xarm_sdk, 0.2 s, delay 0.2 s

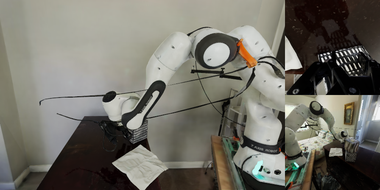R 628 -1 36, 0 -51 -86, 86 -44 26, 49. Camera 282 672 507, 34 -90 -26, -93 -37 5
arm.set_servo_cartesian([628.1, -1.3, 36.1, 163.4, 26.1, 55.4])
arm.set_gripper_position(467)

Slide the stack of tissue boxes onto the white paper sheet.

arm.set_servo_cartesian([630.1, -1.4, 35.3, 163.3, 26.2, 55.4])
arm.set_gripper_position(468)
